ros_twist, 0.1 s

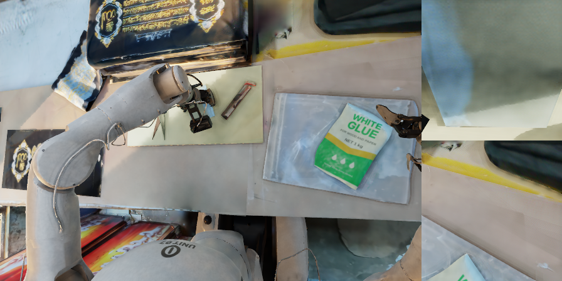R 455 -442 237, 89 37 -27, 39 -92 2, 120. L 505 108 10, 0 0 -100, -30 95 0, 101. Camera 300 -199 818, 8 30 -95, 3 -95 -30

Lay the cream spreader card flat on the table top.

right_twist: {linear: {x: 0.000, y: 0.000, z: 0.000}, angular: {x: 0.00, y: 0.00, z: 0.00}}
right_gripper: {position: 0.120}
left_twist: {linear: {x: -0.001, y: -0.007, z: 0.002}, angular: {x: -0.04, y: 0.00, z: 0.01}}
left_gripper: {position: 0.101}
